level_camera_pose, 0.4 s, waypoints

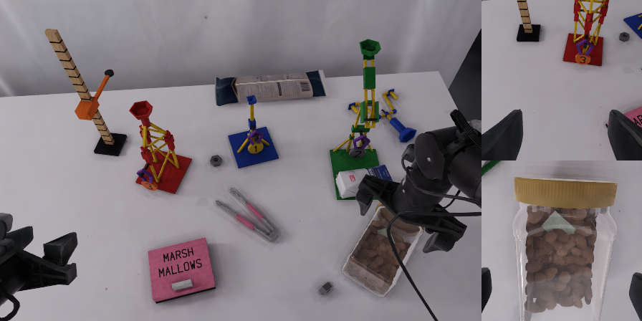R 240 597 277, 0 100 1, 80 0 -60, 104. L -298 495 219, 12 61 78, 99 0 -15, 60. Camera 707, -3 82 58, 100 4 0
R560649319500600501580500440104 L426624305512561578599500485060

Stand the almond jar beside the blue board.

R560663319486597480580499440105 L426624305512561578599500485061
